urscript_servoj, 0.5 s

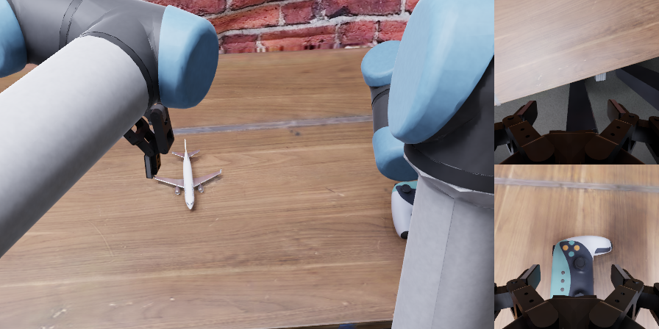R joints -191 -72 121 -147 -119 74, 510 -327 88, 4 -49 -87, -100 -7 0, 85. L joints -210 -107 111 -89 -91 -12, 364 187 305, -8 2 -100, -30 -95 0, 85. Camera -193 76 845, 71 -7 -70, -9 -100 0
servoj([-3.3263, -1.2590, 2.1192, -2.5727, -2.0723, 1.2829]) # right
rq_move(0) # right
servoj([-3.6701, -1.8674, 1.9358, -1.5557, -1.5934, -0.2181]) # left
rq_move(0) # left

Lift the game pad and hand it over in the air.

servoj([-3.3147, -1.2541, 2.1154, -2.5648, -2.0761, 1.2958]) # right
servoj([-3.6970, -1.7959, 1.8914, -1.5560, -1.6267, -0.4025]) # left
